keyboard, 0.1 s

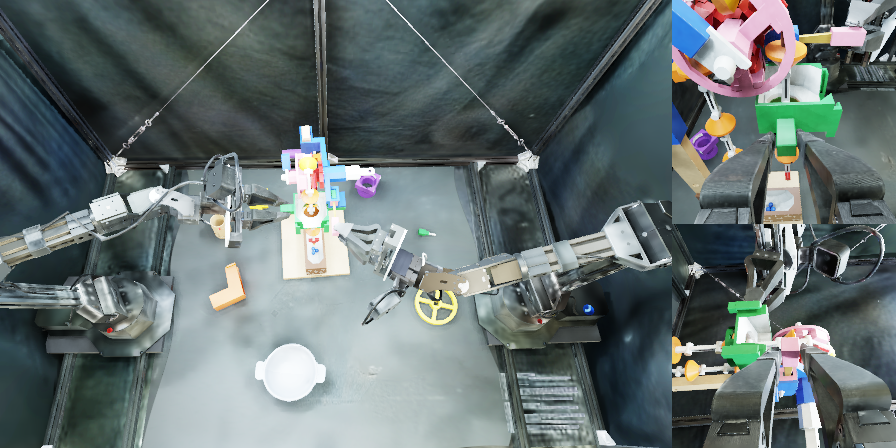R 18 678 305, -91 -2 41, 3 -100 2, 13. L -88 719 368, 96 26 8, 9 0 -100, 15. Camera 1043, 1 90 43, 100 -2 0

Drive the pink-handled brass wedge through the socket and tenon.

R> f1 w2 x6 L> x15
